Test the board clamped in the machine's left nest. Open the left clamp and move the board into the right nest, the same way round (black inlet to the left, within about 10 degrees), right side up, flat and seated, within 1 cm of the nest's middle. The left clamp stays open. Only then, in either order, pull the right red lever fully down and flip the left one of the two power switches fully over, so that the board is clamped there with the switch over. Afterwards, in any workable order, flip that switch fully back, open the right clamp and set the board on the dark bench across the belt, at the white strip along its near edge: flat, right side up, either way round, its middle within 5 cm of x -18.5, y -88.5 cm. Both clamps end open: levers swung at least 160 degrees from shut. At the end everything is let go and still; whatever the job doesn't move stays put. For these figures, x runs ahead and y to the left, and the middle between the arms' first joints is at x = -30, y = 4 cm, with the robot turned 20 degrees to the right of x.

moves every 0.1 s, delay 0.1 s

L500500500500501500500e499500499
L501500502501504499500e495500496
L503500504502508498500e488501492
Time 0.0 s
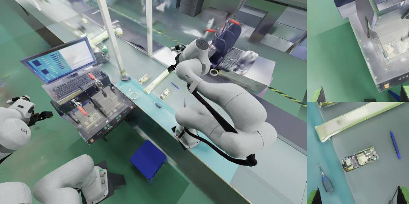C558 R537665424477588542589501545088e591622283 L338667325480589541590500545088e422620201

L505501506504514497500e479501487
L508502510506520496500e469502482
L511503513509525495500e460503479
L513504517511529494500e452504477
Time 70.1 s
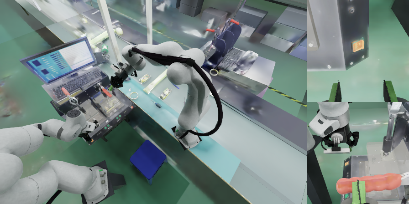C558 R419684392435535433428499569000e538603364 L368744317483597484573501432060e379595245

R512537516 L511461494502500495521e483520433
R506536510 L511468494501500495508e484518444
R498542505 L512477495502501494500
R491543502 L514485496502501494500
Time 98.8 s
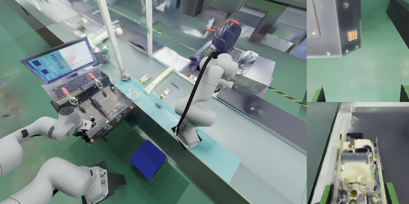C558 R619757480430540559565500576061e601637401 L370733316487598486573500432088e364604224

R509507506501505500490
R509507506500505500490
R509507505500505499490
R509507505500504499490
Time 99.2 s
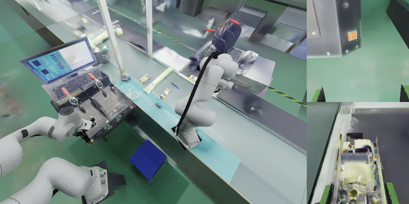C558 R619757480430539560565501576061e602638401 L370733316487598486573500432088e364604224

R509507505500504499490
R509507505500504499490
R509507505500504499490
R508507503499503498490
R508507502499502498490
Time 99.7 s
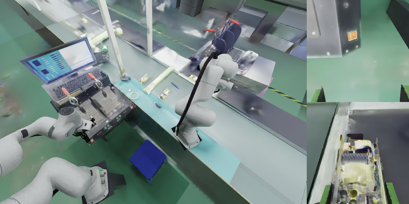C558 R619756481431538561566501575061e602638401 L370733316487598486573500432088e364604224

R508507502499502498490
R508507502499502498490
R508507502499502498527
R507507501499502498527
R507507501499502498527
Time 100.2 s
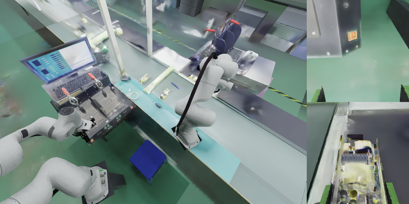C558 R620757482431538562567500574066e602639401 L370733316487598486573500432088e364604224

R506506500499502498522
R502501499500501499509
R500496499
R499495499
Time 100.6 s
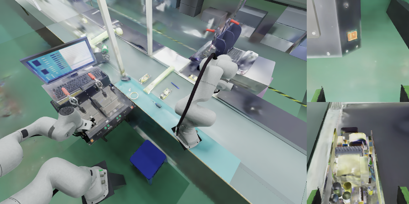C558 R621759482433539563568500573088e602640402 L370733316487598486573500432088e364604224

R498495499
R497495499
R497495499
R497495499
R497496499
R504490492
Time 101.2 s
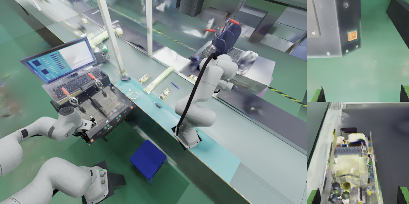C558 R622759482433539563568500573088e602640401 L370733316487598486573500432088e364604224

R512485484
R520478476
R523472469
R525467463
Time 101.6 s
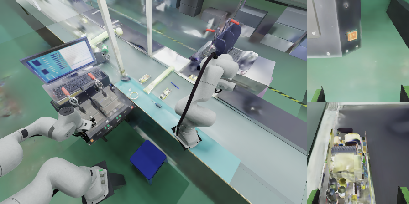C558 R626756480435540564569498572088e602637400 L370733316487598486573500432088e364604224

R527464460499498502500
R526465462499498503500
R523467464498498503500
R513478473498498504500
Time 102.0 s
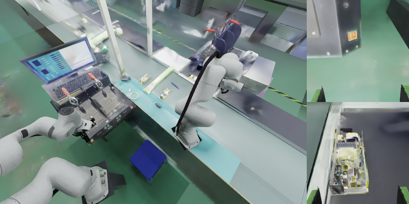C558 R636746471435540565569496572088e604633396 L370733316487598486573500432088e364604224

R503488482497498504500
R496496488497497504500
R493500491497497503500
R493501491497497503500
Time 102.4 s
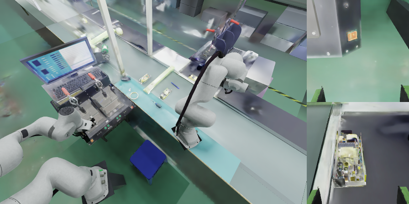C558 R639742468435540565570496572088e605630393 L370733316487598486573500432088e364604224

R494501492497497503500
R495500494497498503500
R498499496
R500498498
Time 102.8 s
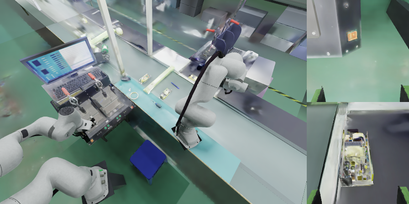C558 R637742466433540562568499573088e605630393 L370733316487598486573500432088e364604224

R502497499
R502497500
R502498501
hold
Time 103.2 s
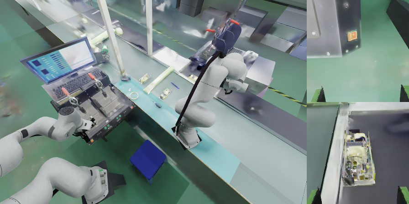C558 R638742466433540562568500573088e606630392 L370733316487598486573500432088e364604224

hold
hold
hold
hold
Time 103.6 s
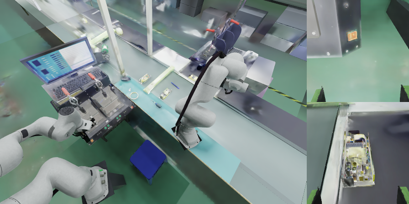C558 R638741466433540562568500573088e606630392 L370733316487598486573500432088e364604224

hold
hold
hold
hold
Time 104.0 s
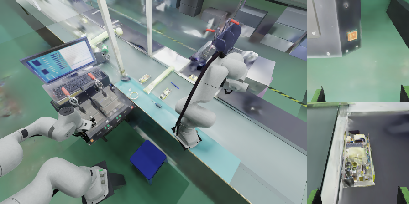C558 R638741466433540562568500573088e606630392 L370733316487598486573500432088e364604224

hold
hold
hold
hold
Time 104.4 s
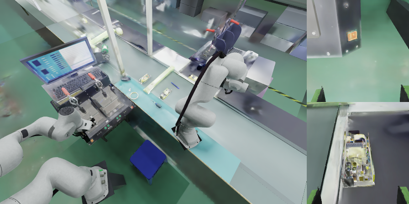C558 R638741466433540562568500573088e606630392 L370733316487598486573500432088e364604224

hold
hold
hold
